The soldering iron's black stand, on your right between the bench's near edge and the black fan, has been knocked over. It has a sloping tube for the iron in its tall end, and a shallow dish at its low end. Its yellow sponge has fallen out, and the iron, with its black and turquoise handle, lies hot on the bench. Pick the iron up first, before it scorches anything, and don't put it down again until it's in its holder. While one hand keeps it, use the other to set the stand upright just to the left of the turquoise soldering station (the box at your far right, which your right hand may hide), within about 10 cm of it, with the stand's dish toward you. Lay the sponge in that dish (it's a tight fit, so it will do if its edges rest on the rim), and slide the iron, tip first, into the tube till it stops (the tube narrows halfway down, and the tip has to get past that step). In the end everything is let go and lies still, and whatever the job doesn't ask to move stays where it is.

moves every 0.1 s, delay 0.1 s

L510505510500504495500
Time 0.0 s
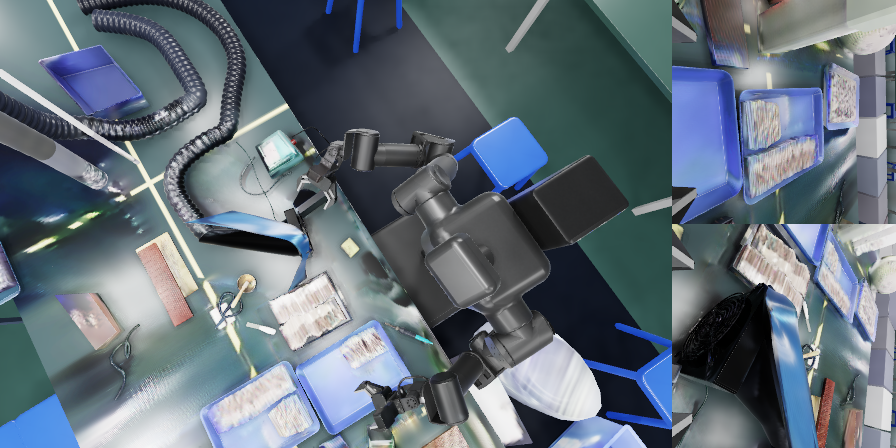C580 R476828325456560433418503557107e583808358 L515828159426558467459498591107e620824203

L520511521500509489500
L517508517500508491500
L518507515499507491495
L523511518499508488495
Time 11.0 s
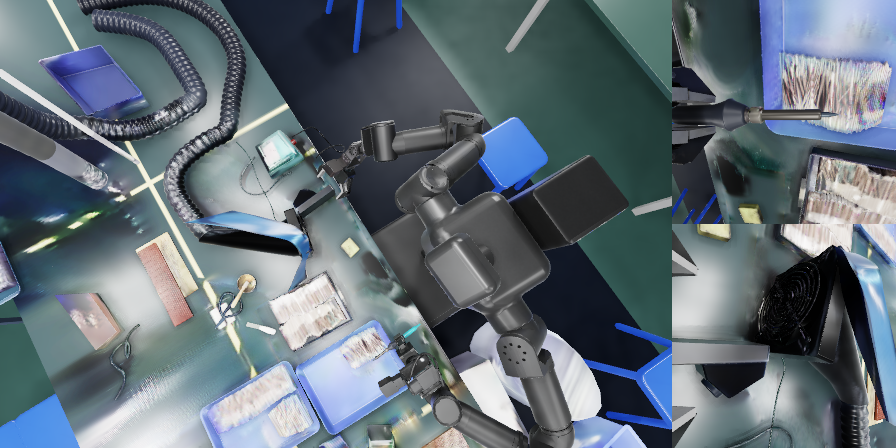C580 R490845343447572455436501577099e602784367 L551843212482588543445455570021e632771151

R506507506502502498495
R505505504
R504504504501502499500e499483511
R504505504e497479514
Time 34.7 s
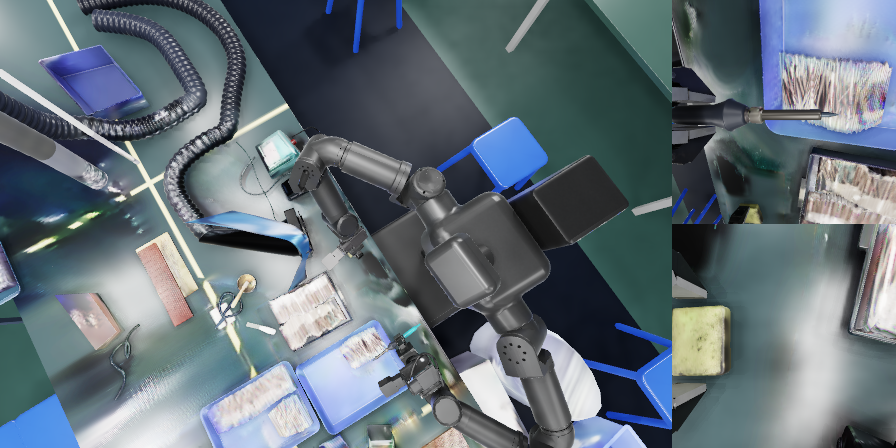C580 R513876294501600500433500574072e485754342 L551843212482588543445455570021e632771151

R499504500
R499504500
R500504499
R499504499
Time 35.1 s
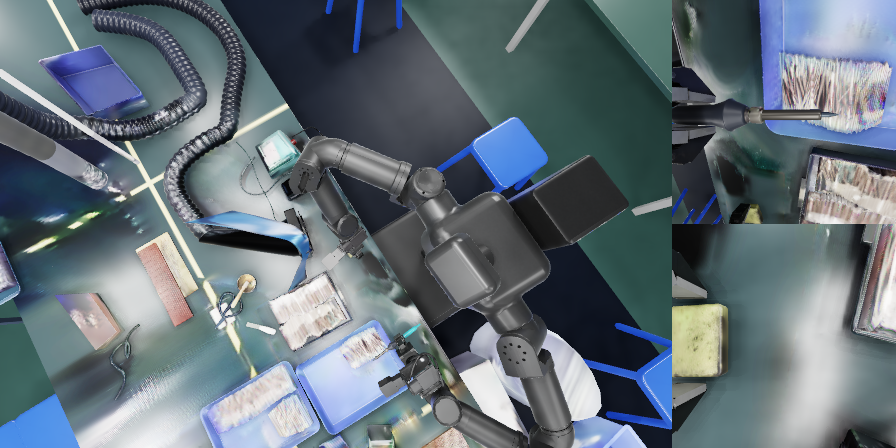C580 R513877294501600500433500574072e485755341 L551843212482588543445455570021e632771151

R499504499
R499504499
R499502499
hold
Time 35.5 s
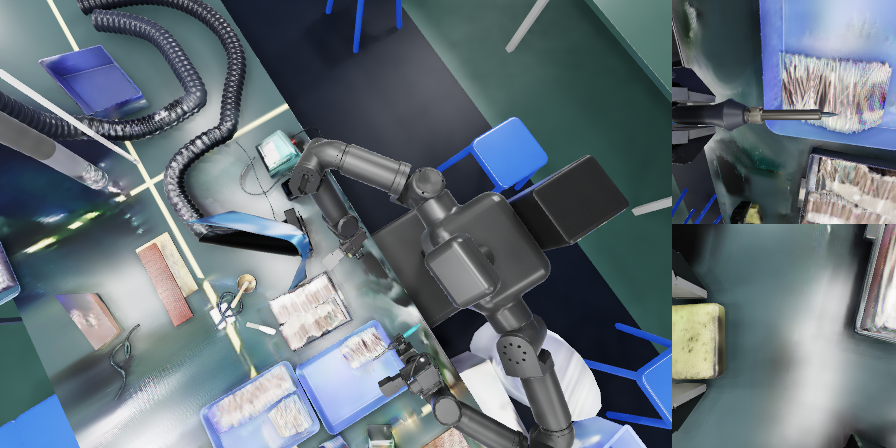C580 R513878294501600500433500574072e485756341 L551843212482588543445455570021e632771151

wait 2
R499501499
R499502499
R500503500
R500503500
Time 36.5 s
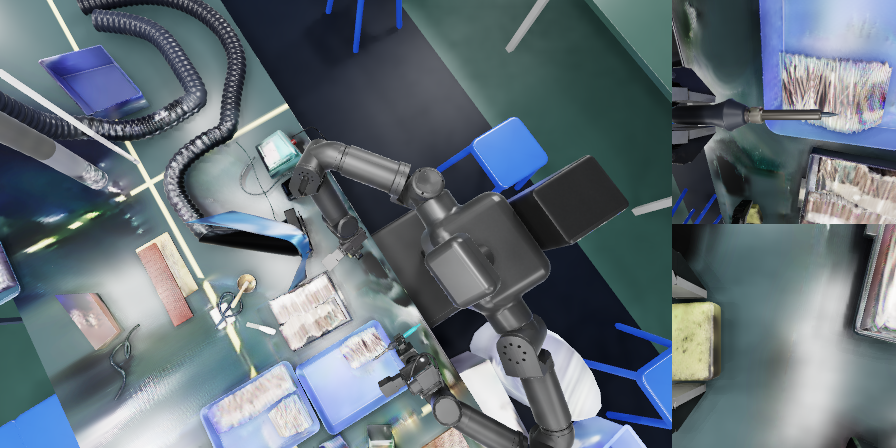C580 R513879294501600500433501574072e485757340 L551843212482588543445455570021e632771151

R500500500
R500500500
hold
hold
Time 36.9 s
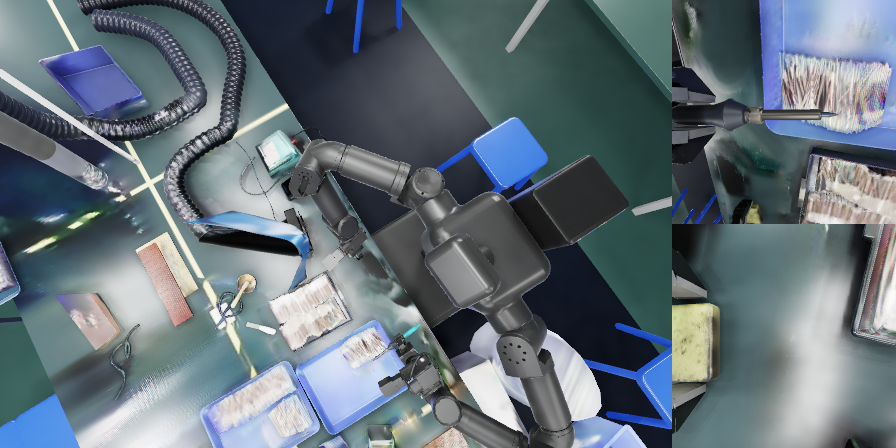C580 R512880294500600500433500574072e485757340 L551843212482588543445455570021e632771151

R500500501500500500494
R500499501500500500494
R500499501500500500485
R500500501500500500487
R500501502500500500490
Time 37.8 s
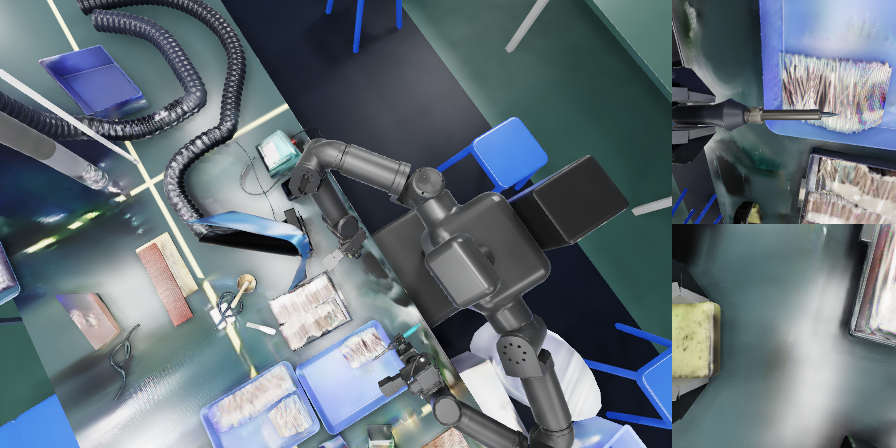C580 R512879294500600499433501574060e485755342 L551843212482588543445455570021e632771151

R500482505500502500507
R500464508500504501500
R497459515497509504500
R496461524495513506500
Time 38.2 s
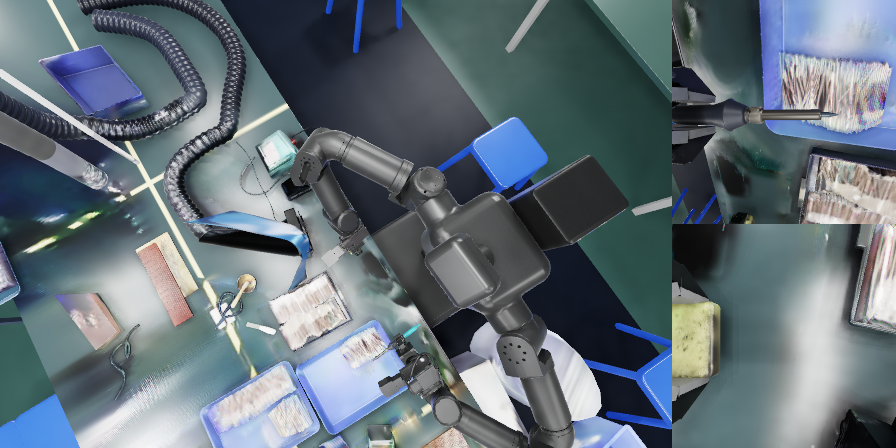C580 R512868298497600498437499578059e493753355 L551843212482588543445455570021e632771151

R497467531497514505500
R499478514497509503500
R499480501493509503500
R495482507496508504500
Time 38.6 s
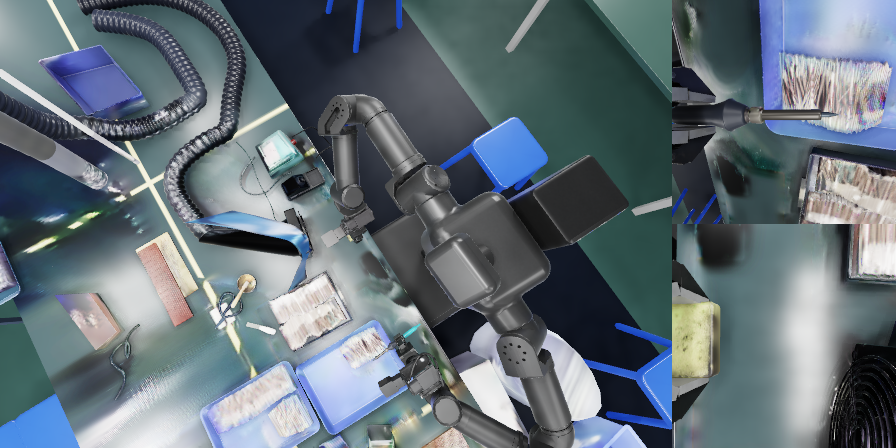C580 R513858306492600496447499585059e520760381 L551843212482588543445455570021e632771151

R494476521496513505500e578519526
R495468529496514507500e581504520
R498480521498509504500
R498494508500503502500
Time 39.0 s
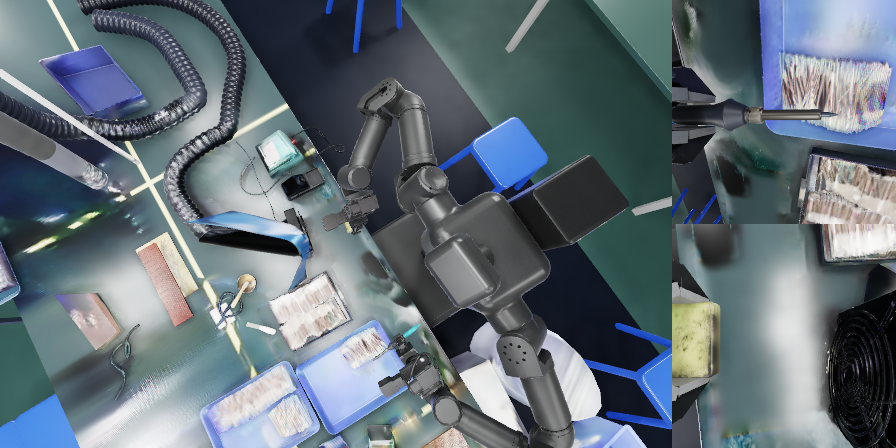C580 R511848315485599493462501592059e546768390 L551843212482588543445455570021e632771151

hold
hold
hold
R499501502500501500500e500498500
R496505507500503500500e501495501
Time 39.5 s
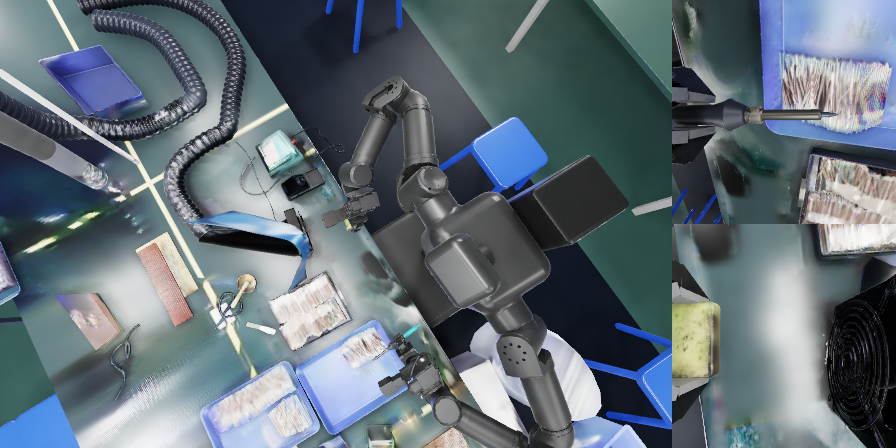C580 R511848315484598493462501593059e549767390 L551843212482588543445455570021e632771151

R492510514500505500500e502489503
R488515522500507501500e503484504
R484518530500508502500e503479504
R481519537500507503500e502475504
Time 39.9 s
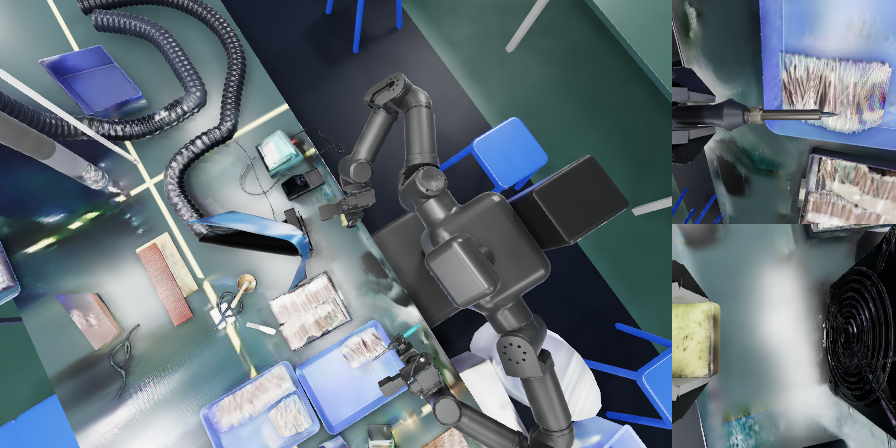C580 R506854322482598492471502596059e550761392 L551843212482588543445455570021e632771151

R477518544501506504500e500472503
R476516548501504505500e497470502
R475512551501500507500e496468501
R476508551501497507500e493467499
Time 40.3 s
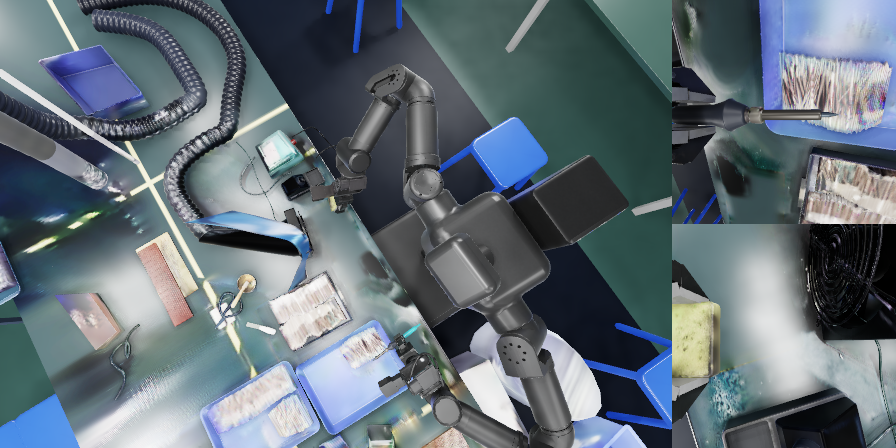C580 R495860339472596491475501597059e549750392 L551843212482588543445455570021e632771151

R478504549501494506500e490468497
R481501545502490506500e488470496
R485498540502488505500e487473495
R491497532501486502500e486476494
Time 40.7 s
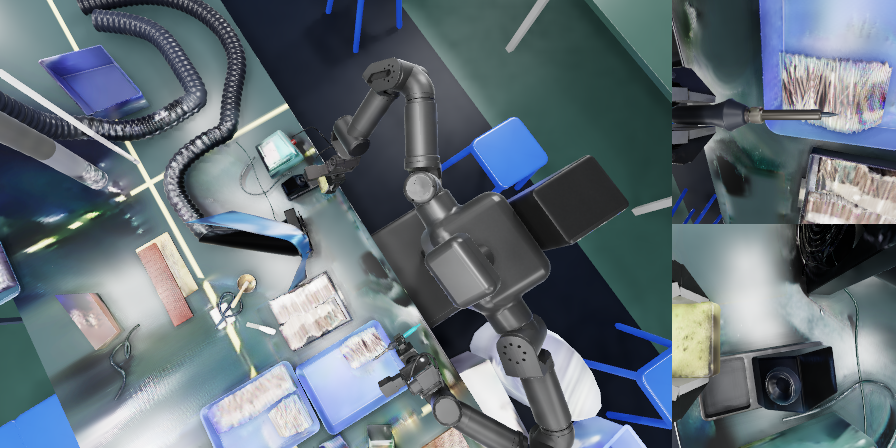C580 R486860356465593486462499592060e546738391 L551843212482588543445455570021e632771151

R494496526500485500500e486479493
R497495520500486500500e487483494
R500496516501488499500e489487494
R502498511501491498500e491491496
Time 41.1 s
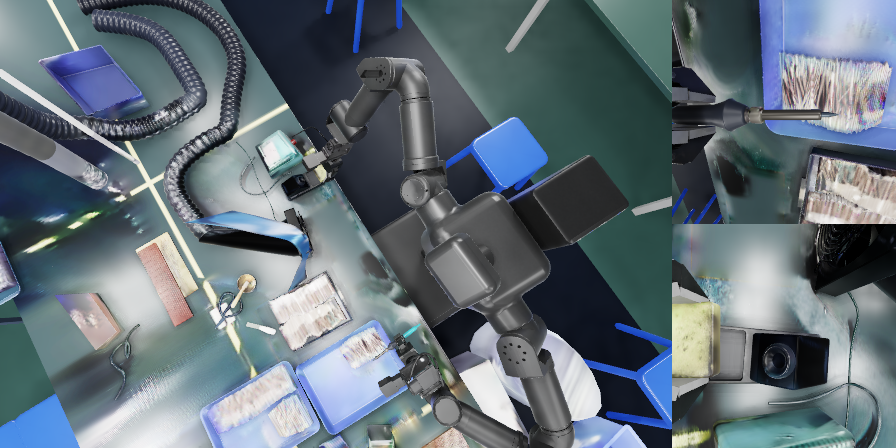C580 R485858364469593479444500583060e541731389 L551843212482588543445455570021e632771151

R501499506500495499500e494495497
R500500503e497498499
hold
hold
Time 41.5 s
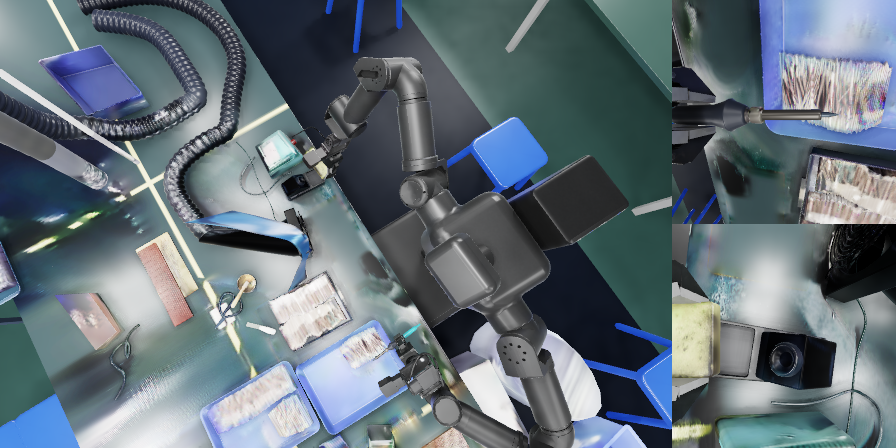C580 R485857366470593477440500580060e539730388 L551843212482588543445455570021e632771151

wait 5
R496504499503502495500
R493509498506504491500
R491506495505503494500
R492506497505503493500
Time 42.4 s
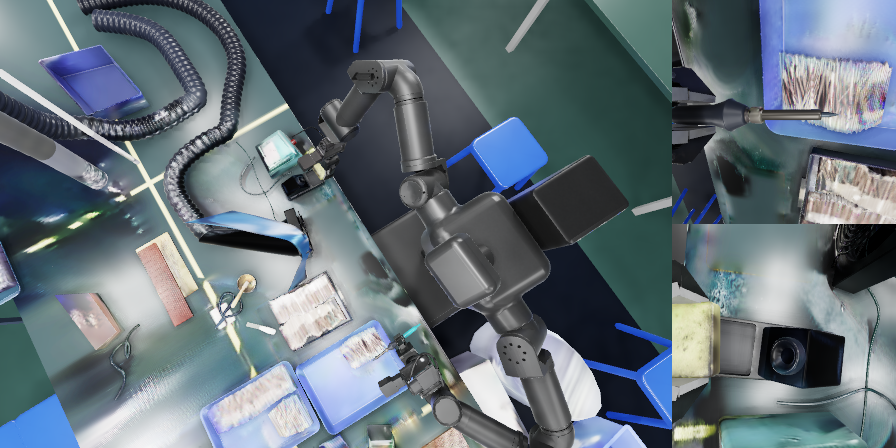C580 R483860365478596484443501582060e534732387 L551843212482588543445455570021e632771151

R493508499506505491500
R490507496504504493500
R493507497504503494500
R493507499504503494500
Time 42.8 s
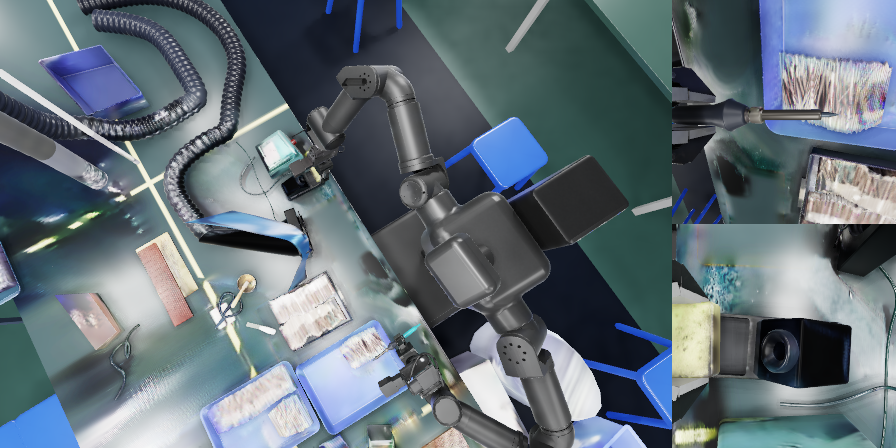C580 R481863365489599492449501586060e528736386 L551843212482588543445455570021e632771151

R493506497503502495500
R493505499503502496500
R495504498502502496500
R496504498502502498500
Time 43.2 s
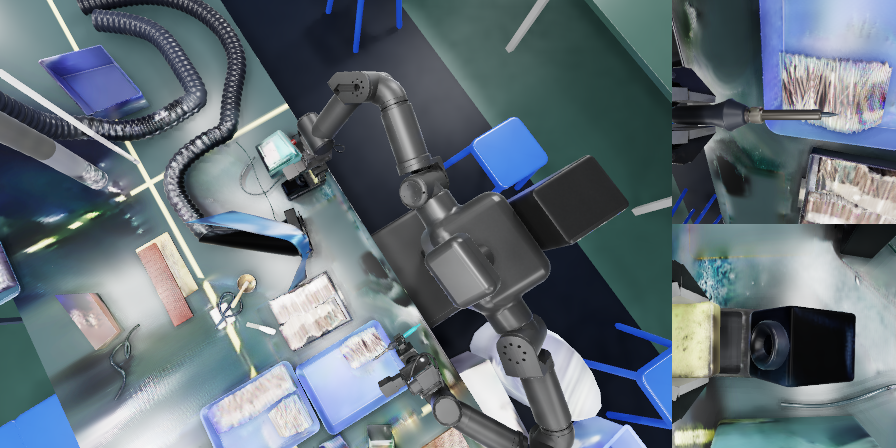C580 R479866364496600497451501587060e524741385 L551843212482588543445455570021e632771151

R497505498
R499505499500501499500
R499505500
R500504500501501498500
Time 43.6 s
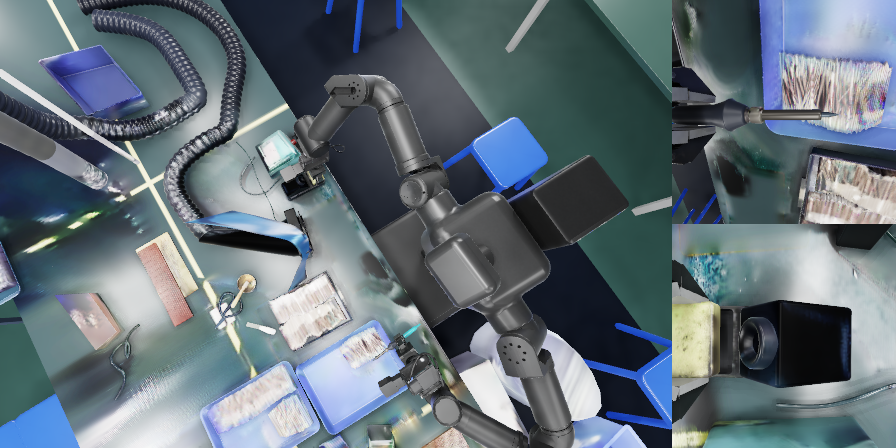C580 R478868364496600498452500588060e521743384 L551843212482588543445455570021e632771151

R501504499
R499504499
R499504500
R500504500
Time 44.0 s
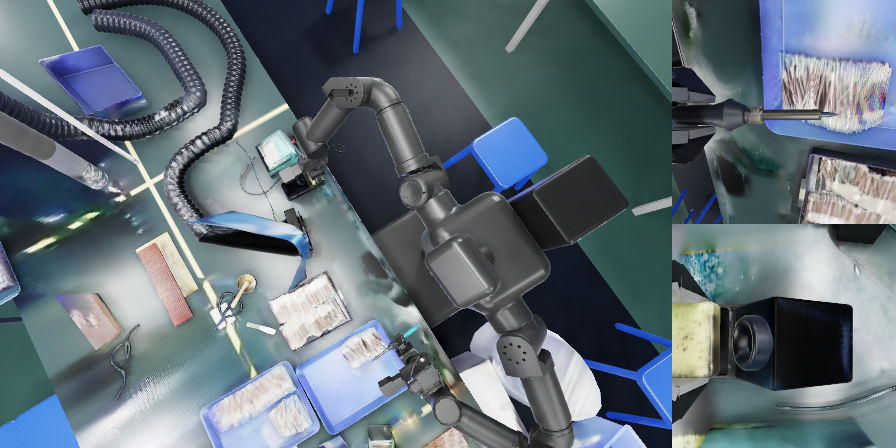C580 R478869364498600498453500588060e520745383 L551843212482588543445455570021e632771151

R500504500501501498500
R500504500
R499503499
R499503500
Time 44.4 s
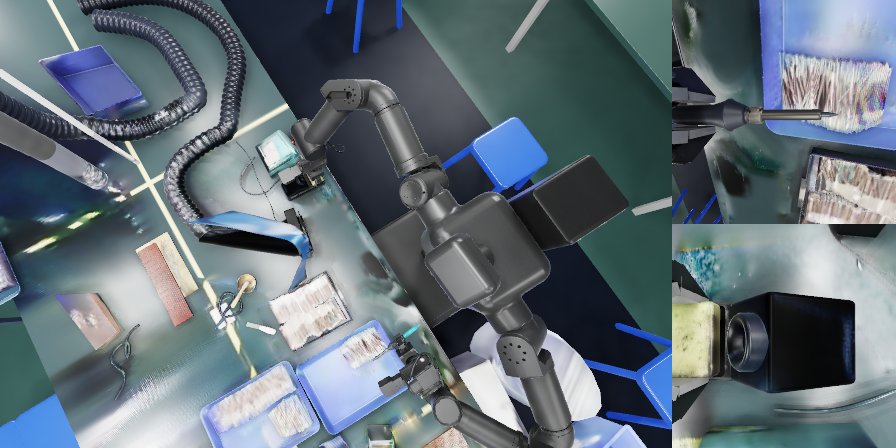C580 R477871363499600499453500588060e519746383 L551843212482588543445455570021e632771151

R499504500
R501503500501500499500
R502502500
hold
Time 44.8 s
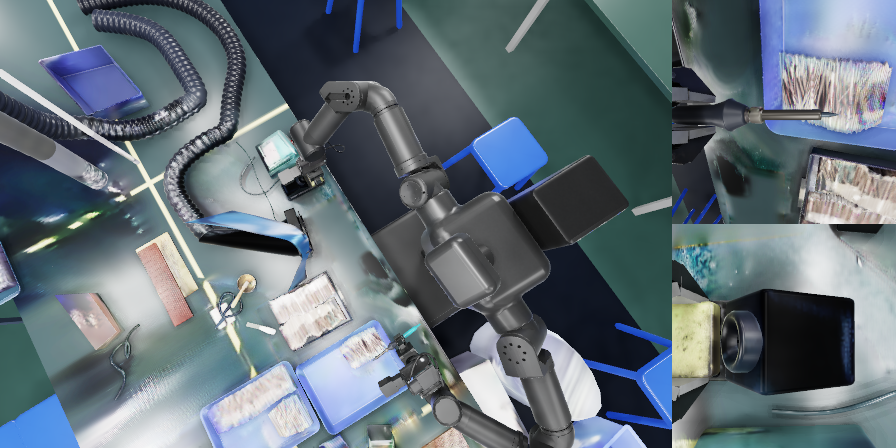C580 R477872363500600500453500588060e518747382 L551843212482588543445455570021e632771151

hold
hold
R500500500500501500514
R500500500500501500511
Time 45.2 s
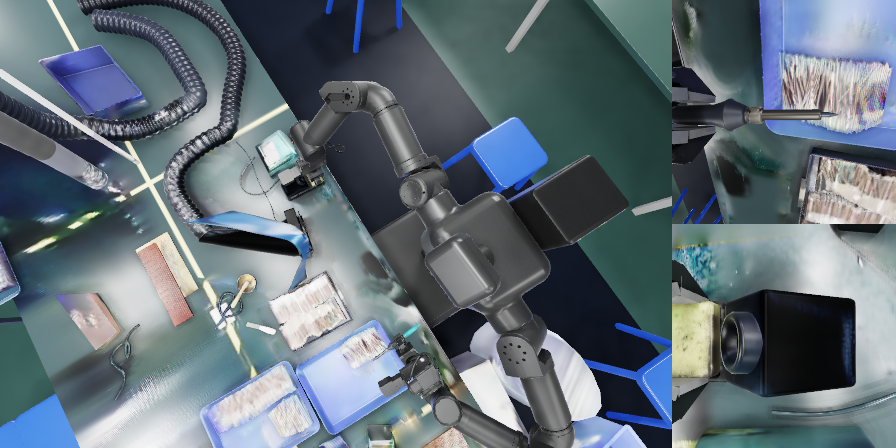C580 R477872363500600500454500589063e518747382 L551843212482588543445455570021e632771151

R500500500500500500507
hold
hold
hold
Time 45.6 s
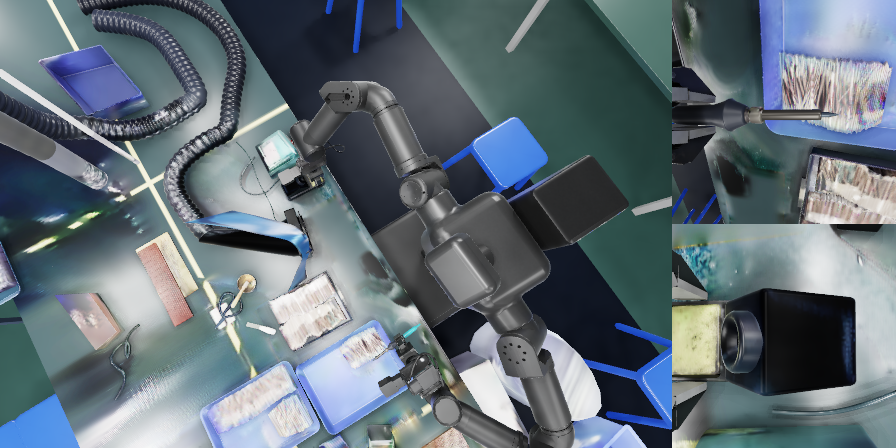C580 R477872363500600500454500589070e520745383 L551843212482588543445455570021e632771151

R501482499499498501500
R503465498498497502500
R504462496495493506494
R509468492493489509494
R514471493492489509490
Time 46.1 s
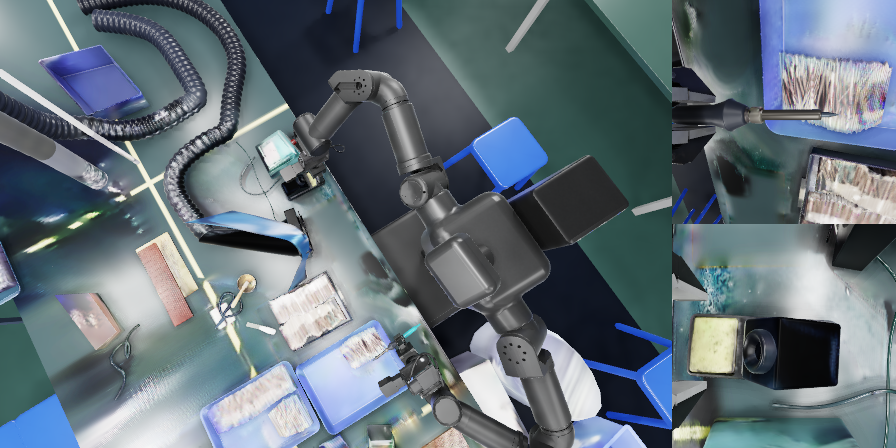C580 R479858362492599493444501583065e528736386 L551843212482588543445455570021e632771151

R515473493492489509493
R514473493493489509491
R515473492493489509494
R514473493492489509491
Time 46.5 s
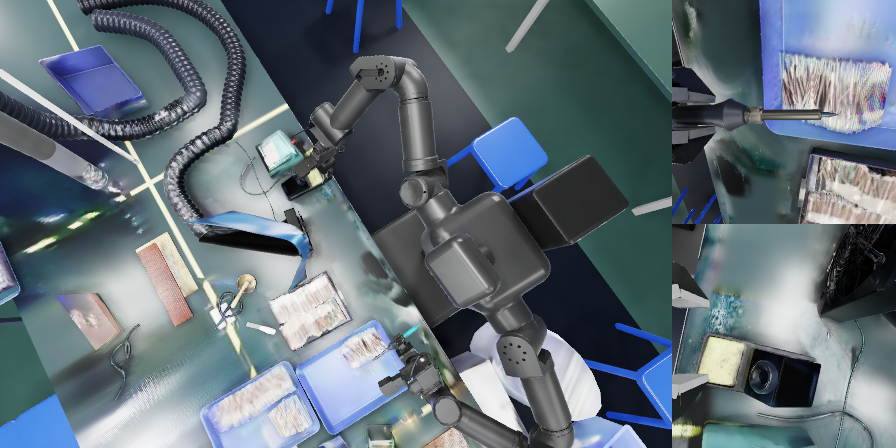C580 R484847358481596480430501572055e541725387 L551843212482588543445455570021e632771151

R515474494492489509494
R510485497496494505500
R505496500
hold
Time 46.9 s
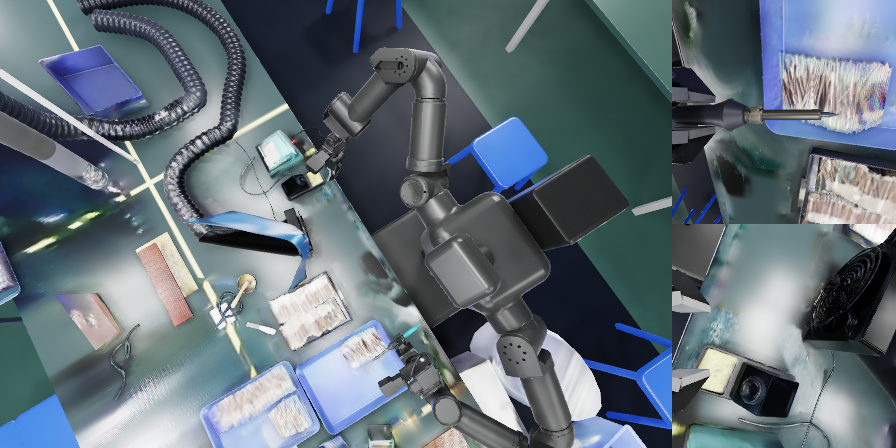C580 R488840356476593471424500565049e550720386 L551843212482588543445455570021e632772151

hold
hold
L491499512502495500490
L481499524505490500490
L483498529506491499490
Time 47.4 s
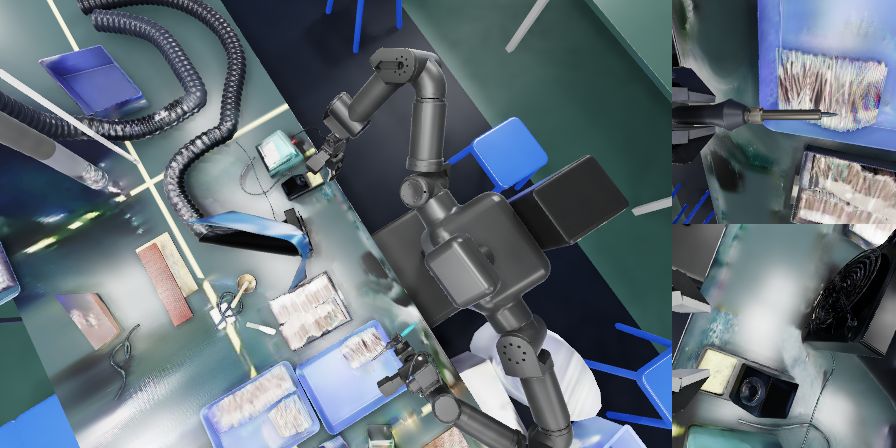C580 R488840356476593471424500565049e550720386 L547842216478587544440452564021e630774152

L484498528506491499490
L481498530506489499490
L483498529506490499490
L484498529506491499490
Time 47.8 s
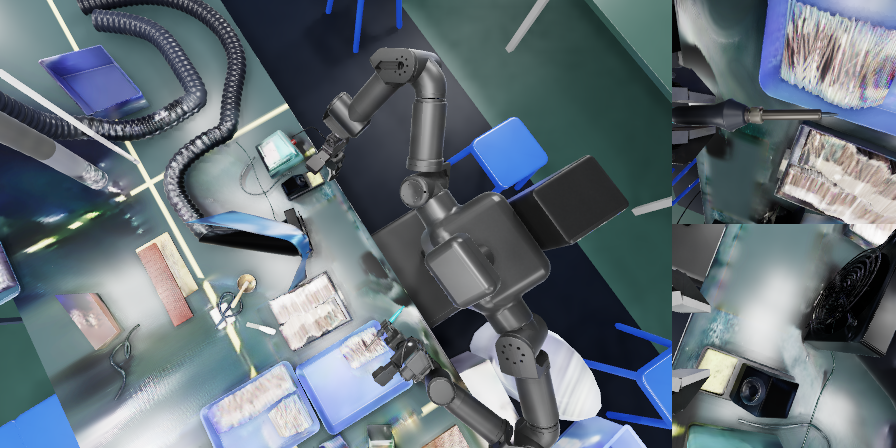C580 R488840356476593471424500565049e550720386 L539841227472584547431449551021e624782154

L481498529506490499490
L483498528506491499490
L483498528506490499490e486529517
L481498529506489499490e485533521
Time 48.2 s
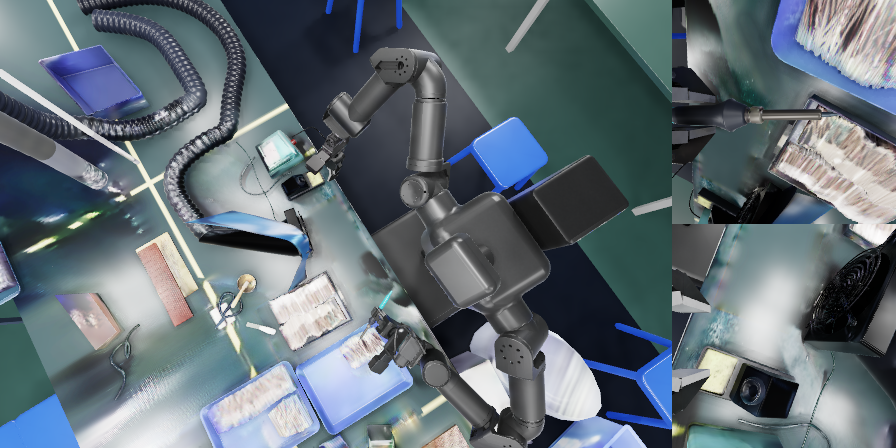C580 R488840356476593471424500565049e550720386 L531841237466581548423447535021e617792159

L482497529507491500490
L482497528506491500490
L480498528506489499490
L483499528506490499490
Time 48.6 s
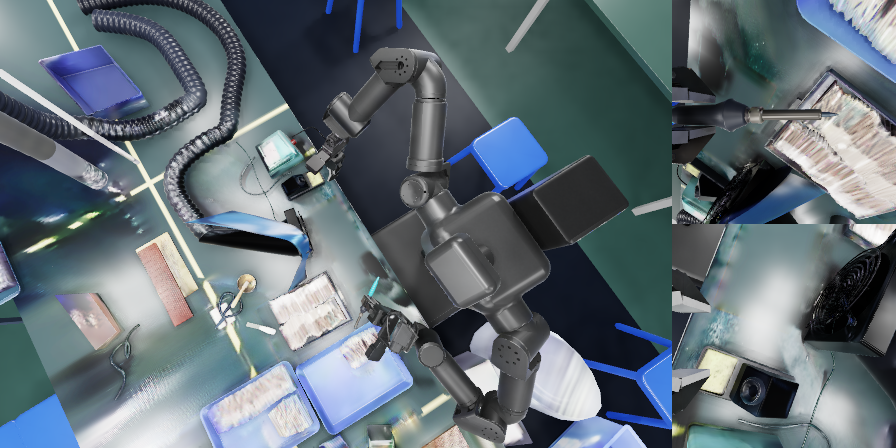C580 R488840356476593471424500565049e550720386 L522839248459577549419444518021e610803168

L482499527506490499490
L482499527506490499490
L484499526505491499490e486522532
L491500516503495499490e494514522
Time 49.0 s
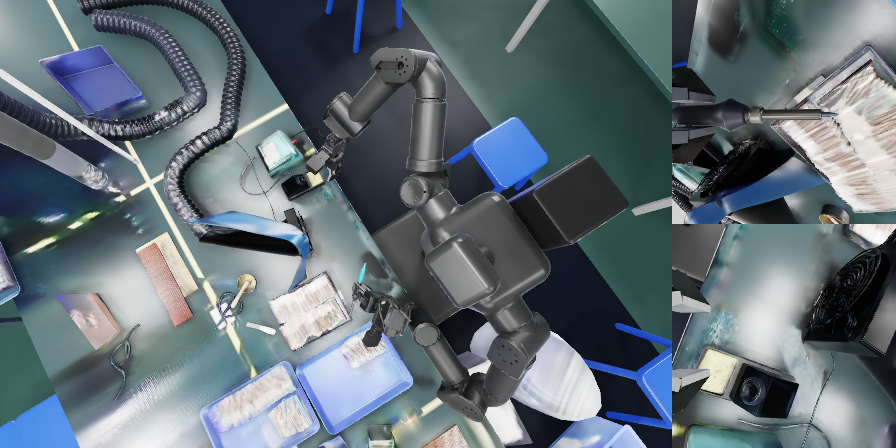C580 R488840356476593471424500565049e550720386 L515839258452573548417444502021e603811178

L493500513503496499490
L490500510503494500490
L491500513503495500490
L494501511502497499490
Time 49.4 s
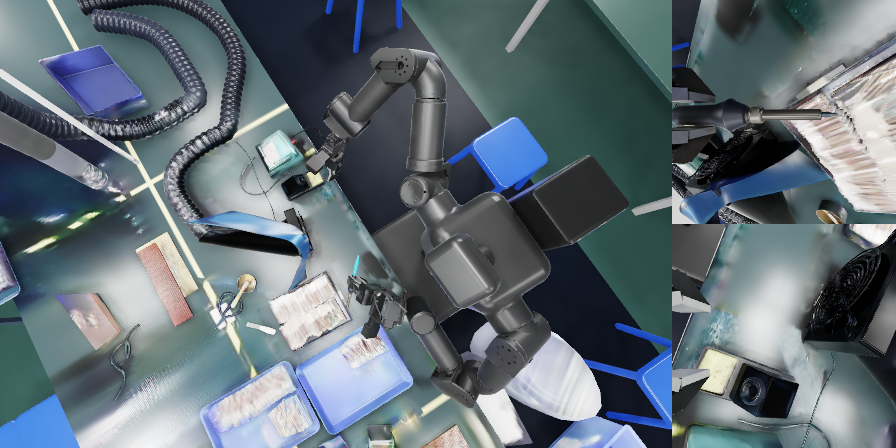C580 R488840356476593471424500565049e550720386 L511838263449572548417445494021e600816185

L495500509501497500490
L495500506501497500490
L496500507502498499490
L496500506501498500490
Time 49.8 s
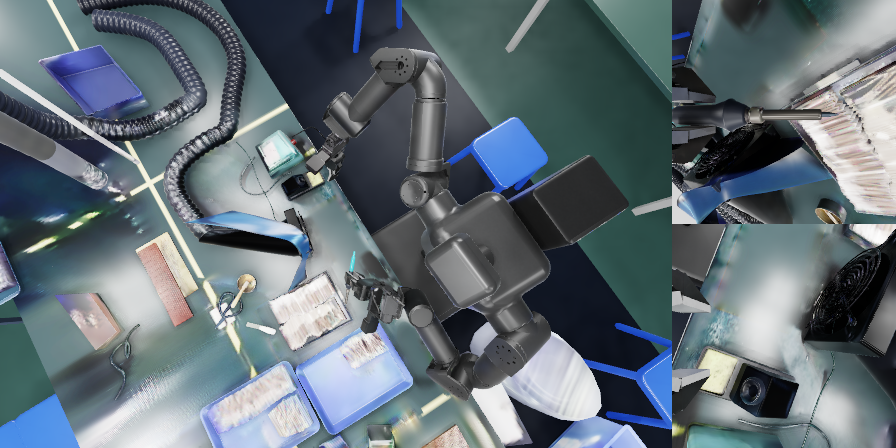C580 R488840356476593471424500565049e550720386 L509838266448571547417445490021e598817190

L495500506501498500490
L497501505
L499501502
hold
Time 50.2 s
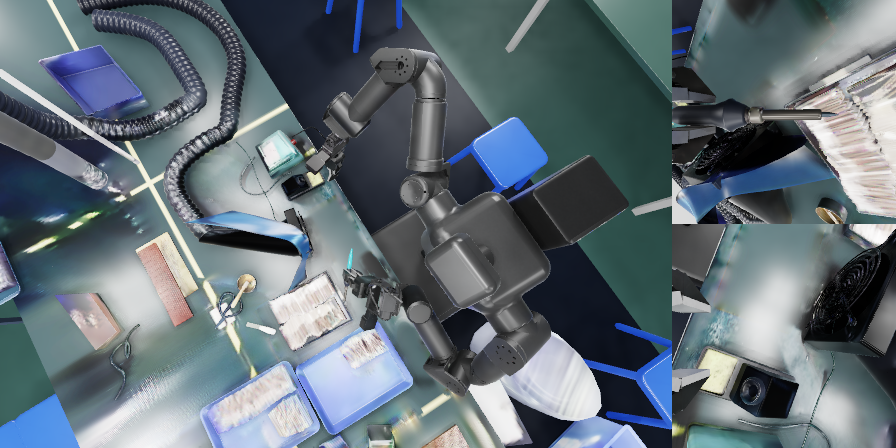C580 R488840356476593471424500565049e550720387 L508838268447570547417446488021e597818192

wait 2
R502501486498496501500e498502501
R508502448492485505500e491507502
R522499402484474508500e482513503
R542488374477468509500e477518503
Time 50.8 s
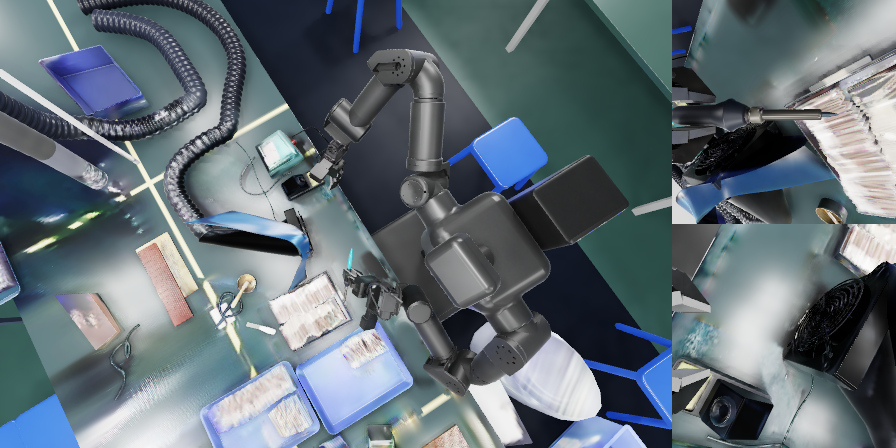C580 R491840336476587457412500547049e547723387 L508838268447570547417446488021e597818192

R557472371472469508500e477519503
R559462392473475505500e480517501
R543469433482484503500e487511501
R520487474493494501500e495505500
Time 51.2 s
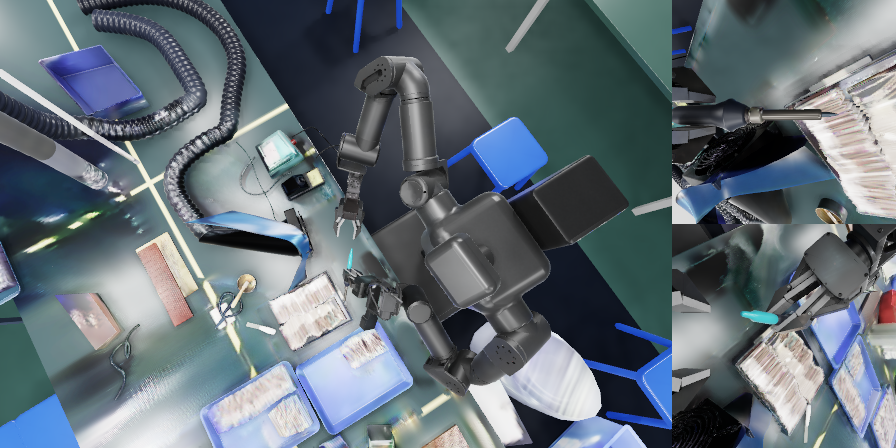C580 R511827293491564424401499512049e540728388 L508838268447570547417446488021e597818192

R505498496
hold
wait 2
R500503495
R500506489
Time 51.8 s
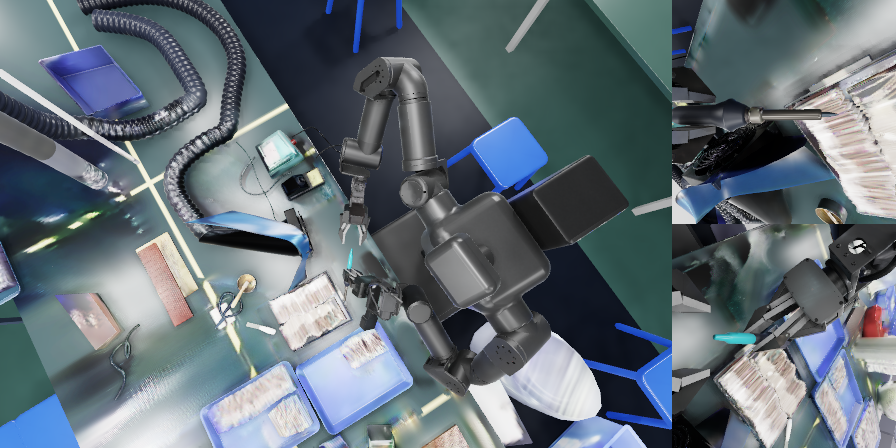C580 R512827291491564423401500511049e538730388 L508838268447570547417446488021e597818192

R500506485501500499500
R500505486
R499504486501500500500
R499505488
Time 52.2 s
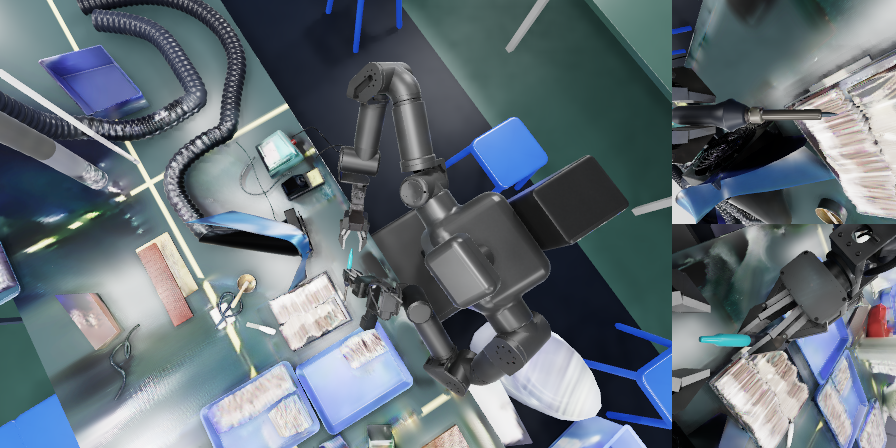C580 R512830286491565425401501512049e533734388 L508838268447570547417446488021e597818192

R500503488
R499504490500500500489
R499503490500500500489
R498502491500500500493
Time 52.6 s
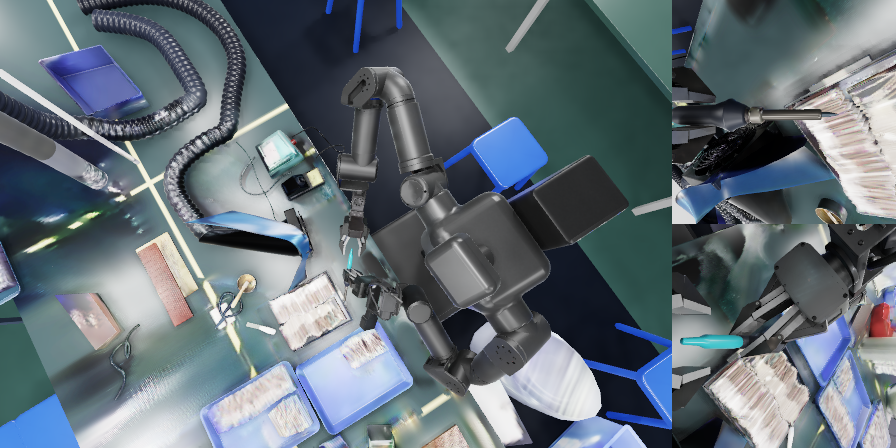C580 R512832282491566425401500512040e529738387 L508838268447570547417446488021e597818192

R499502492
R499502493
R499502494
R498502495
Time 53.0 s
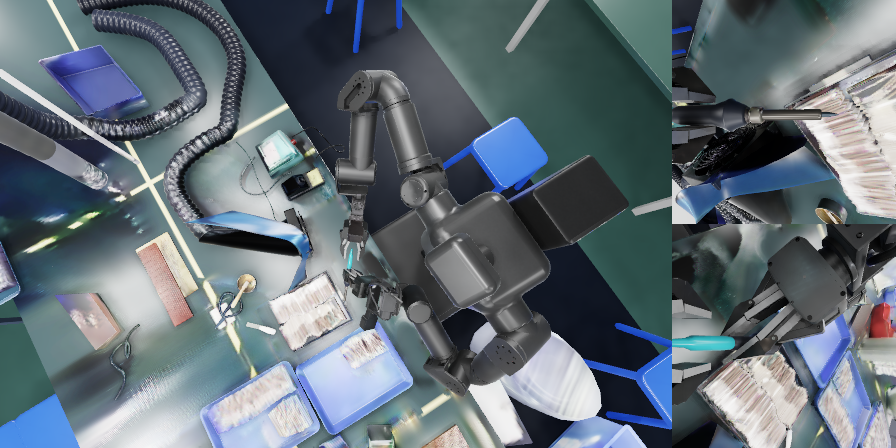C580 R512833280492566425401501512039e527741386 L508838268447570547417446488021e597818192

R498502495
R498502495
R498501496
R498501496
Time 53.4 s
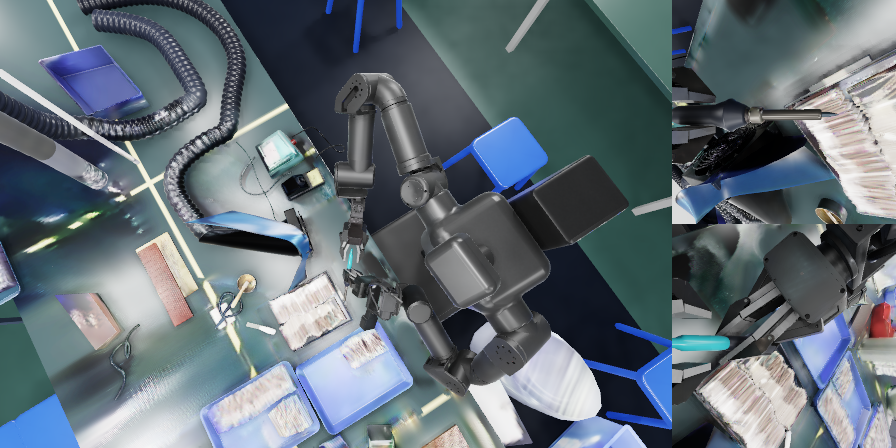C580 R511834278492566425401501512039e525743386 L508838268447570547417446488021e597818192

R498502496
R498502496
R498501496
R498501496
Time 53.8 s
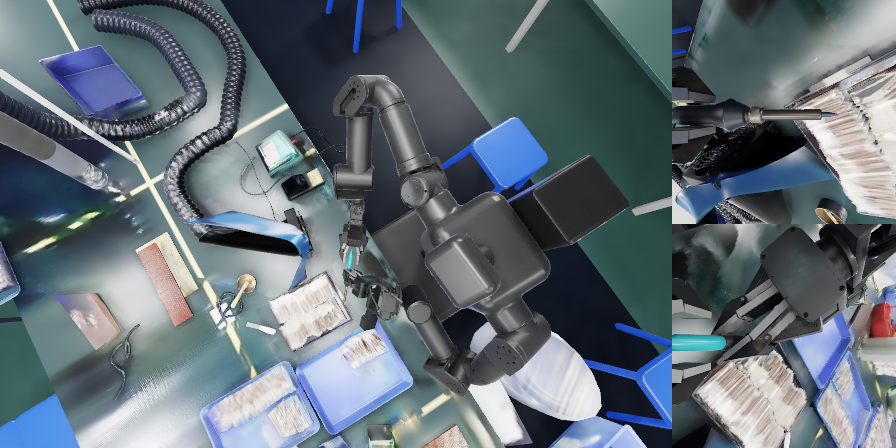C580 R511834277492566425401501512039e523744385 L508838268447570547417446488021e597818192

R499501496
R499502496
R498502496
R498501497
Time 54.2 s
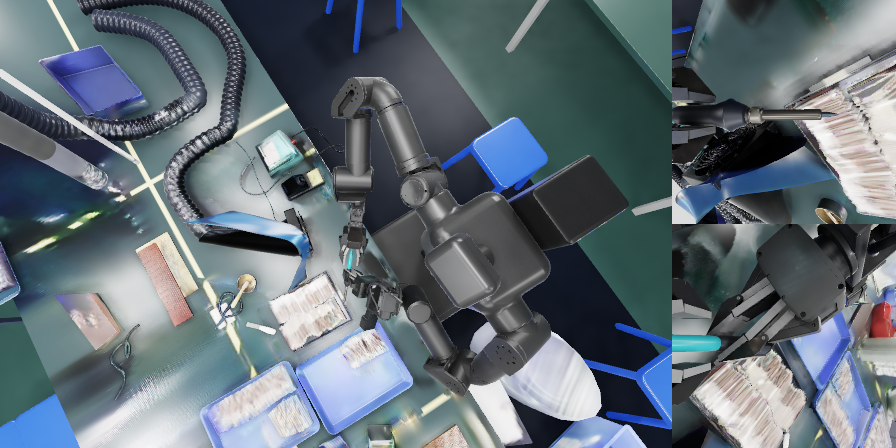C580 R511835275492566425401501512039e522746385 L508838268447570547417446488021e597818192

R498500498
R499500499
hold
hold
R499500500500500500461
